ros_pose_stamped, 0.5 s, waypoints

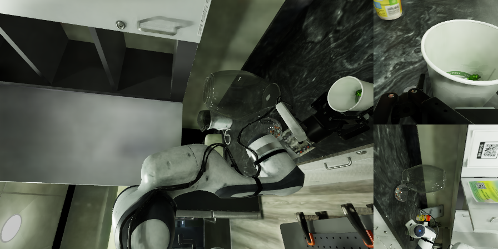R 442 -330 47, 24 -87 -42, -96 -27 1, 88. Camera 131 -597 552, 54 83 -13, 0 -16 -99
pose: {position: {x: 0.4420, y: -0.3298, z: 0.0469}, orientation: {x: 0.674, y: -0.508, z: 0.426, w: 0.326}}
gripper: {position: 0.0876}

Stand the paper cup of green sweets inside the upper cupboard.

pose: {position: {x: 0.4419, y: -0.3288, z: 0.0635}, orientation: {x: 0.673, y: -0.509, z: 0.426, w: 0.327}}
gripper: {position: 0.0760}
